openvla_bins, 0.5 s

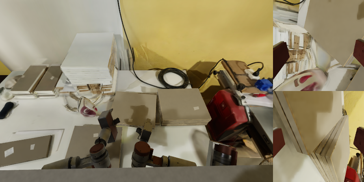R 65 225 833, 19 -30 94, 27 -90 -34, 83. L -146 160 818, 5 -28 96, 28 93 25, 81. Base. Head 0 50. Camera 909, -1 -65 -76

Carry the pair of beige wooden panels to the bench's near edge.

128 141 152 148 136 83 255 117 132 134 181 120 192 243 128 128 128 128 128
